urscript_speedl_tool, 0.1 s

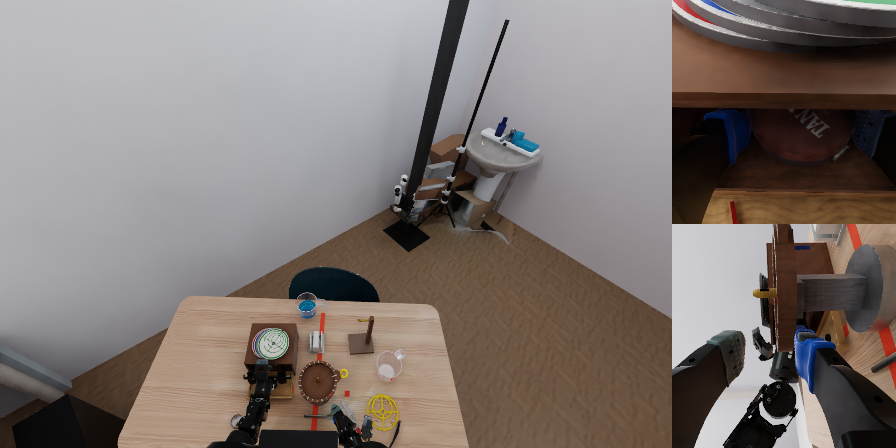R 3 1080 239, -51 7 86, 4 100 -6, 35. L -237 1141 418, -2 30 95, 100 1 1, 66. Camera 1204, 0 71 71, 100 -1 0

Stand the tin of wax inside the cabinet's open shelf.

speedl(in_tool([0.000, 0.000, 0.000, 0.00, 0.00, 0.00]), a=5) # right
rq_move(160) # right
speedl(in_tool([0.004, 0.020, 0.009, -0.02, 0.00, -0.07]), a=5) # left
rq_move(21) # left
